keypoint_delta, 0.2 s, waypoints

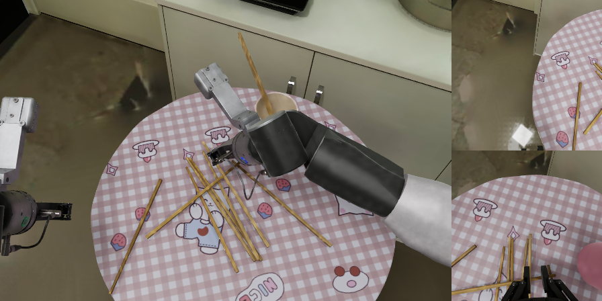R -8 742 463, -30 84 46, 84 1 53, 15. L -277 692 314, 2 91 42, 100 -1 -4, 15. Camera 823, 0 85 53, 100 0 0

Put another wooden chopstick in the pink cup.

R491506505511507495504506489 L500500500495500500504500500
